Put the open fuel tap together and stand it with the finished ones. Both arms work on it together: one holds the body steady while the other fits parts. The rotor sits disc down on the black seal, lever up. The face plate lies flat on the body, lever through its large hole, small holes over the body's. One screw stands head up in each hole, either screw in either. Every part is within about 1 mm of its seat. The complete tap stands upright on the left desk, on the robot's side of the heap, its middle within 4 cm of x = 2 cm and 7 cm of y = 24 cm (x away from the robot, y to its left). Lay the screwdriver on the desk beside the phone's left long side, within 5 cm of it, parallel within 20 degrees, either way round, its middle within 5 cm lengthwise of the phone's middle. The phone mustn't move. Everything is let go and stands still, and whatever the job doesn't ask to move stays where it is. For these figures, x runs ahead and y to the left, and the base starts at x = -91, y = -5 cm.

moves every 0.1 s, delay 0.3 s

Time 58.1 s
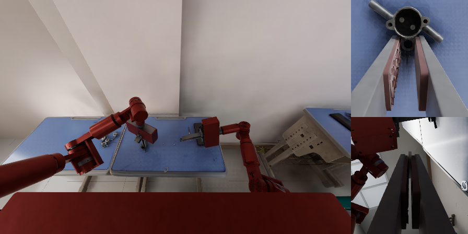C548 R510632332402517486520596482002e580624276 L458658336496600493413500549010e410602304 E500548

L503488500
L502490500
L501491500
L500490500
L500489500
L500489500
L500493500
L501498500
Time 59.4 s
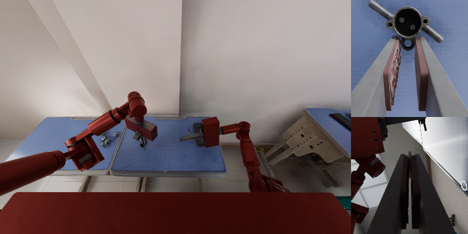C548 R510632332402517486520596482002e580624276 L458652336495600493413499549010e413599305 E500548

L533494494503492497490e514495501
L549491490504489495490e521493501
L541492491503492495490e518494501
L518496495501497498490e508497500
L503499499
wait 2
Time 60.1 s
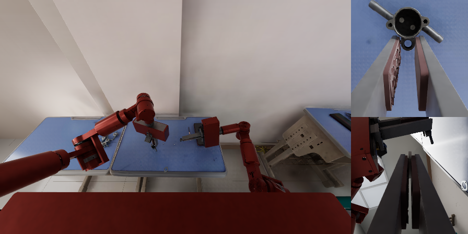C548 R510632332402517486520596482002e580624276 L474649333502600498407503537010e418597305 E500548

hold
L500499500500480501490
L500499500499459501490
L501500499499453501490
L501500499499453502490
L501499500499453502490
L501499500499454501490
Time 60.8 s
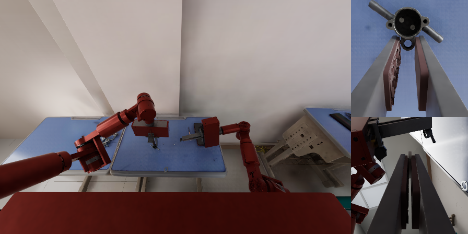C548 R510632332402517486520596482002e580624276 L474649334501600498400501497010e421599304 E500548

L500500499499454501490e503503497
L500500499499454501490e500501499
L500500501499454502490
L500500500499453502490
L500500499500474501490e502501498
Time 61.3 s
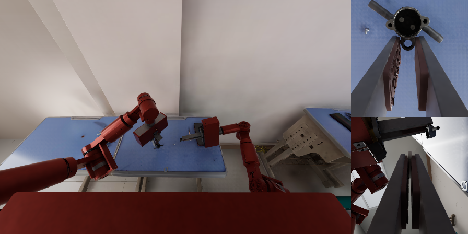C548 R510632332402517486520596482002e580624276 L474649334501600497447498415010e427603299 E500548

L501500499500495500490e495498503
hold
hold
hold
L504497500501499499490e499497502
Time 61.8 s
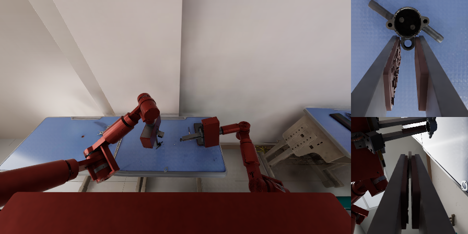C548 R510632332402517486520596482002e580624276 L474649334500600496485497401010e428604299 E500548

L515494500502497498490e498492507
L526491498502495497490e497485512
L531490493502494496490e496481515
L529492489501493496490e495480514
L522496488500494497490e496482512
L513498491500496499490e498488508
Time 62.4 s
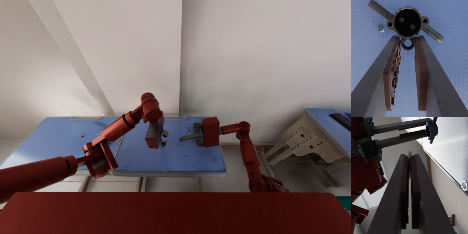C548 R510632332402517486520596482002e580624276 L483646332505600499493500400010e427600302 E500548

L504499497e500494503
hold
hold
hold
hold
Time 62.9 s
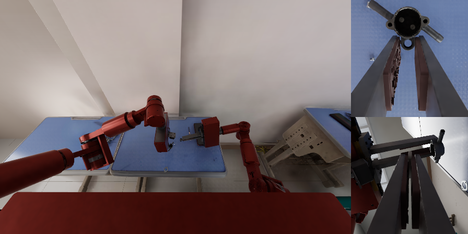C548 R510632332402517486520596482002e579624276 L490645328507600500499500400010e426594306 E500548

B502504500
B503509500
B504513500
B505517500
B505518500
B504518500
B504519500
B504518500
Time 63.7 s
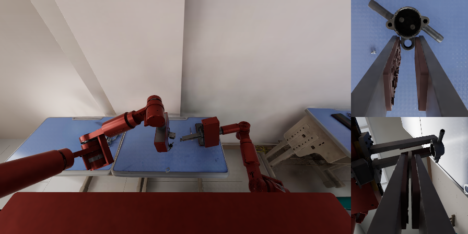C548 R504634334402517488519596482002e572626277 L483647330507600500498500400010e419596308 E500548

B504518500
B505518500
B505518500
B505519500
B504519500
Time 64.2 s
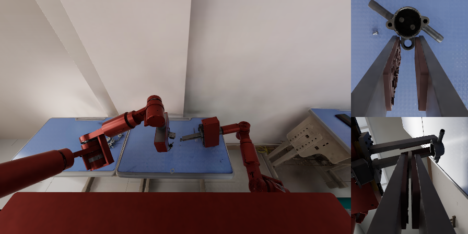C548 R512629330402517487519596482002e581621273 L491642326507600500499500400010e428591304 E500548

B504519500
B504518500
B505518500
B505518500
B505518500
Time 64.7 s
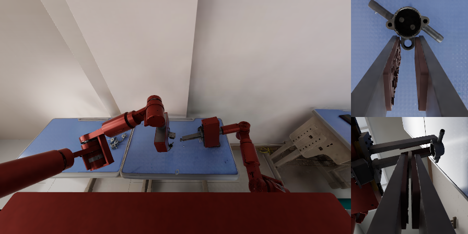C547 R507636335402517487520596482002e576628280 L486649332507600500499500400010e423598309 E500548

B504518500
B504518500
B504518500
B504518500
B505518500
